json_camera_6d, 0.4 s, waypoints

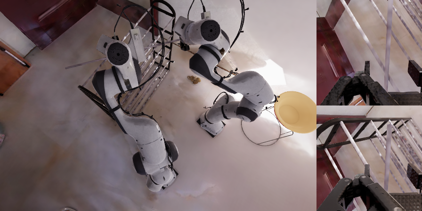R 111 -369 866, -20 -33 92, 24 90 37, 61. L -196 -276 825, -20 -33 92, 24 90 37, 62. Camera 1456, 0 -33 -95
{"right": {"position": [0.111, -0.369, 0.866], "rotation": [0.951, -0.293, 0.102, 0.237, 0.899, 0.369], "gripper": 0.061}, "left": {"position": [-0.196, -0.276, 0.825], "rotation": [0.951, -0.292, 0.099, 0.237, 0.898, 0.370], "gripper": 0.062}}

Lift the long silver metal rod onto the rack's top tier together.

{"right": {"position": [0.113, -0.371, 0.866], "rotation": [0.951, -0.293, 0.099, 0.238, 0.898, 0.371], "gripper": 0.061}, "left": {"position": [-0.196, -0.276, 0.825], "rotation": [0.949, -0.297, 0.105, 0.242, 0.899, 0.364], "gripper": 0.062}}
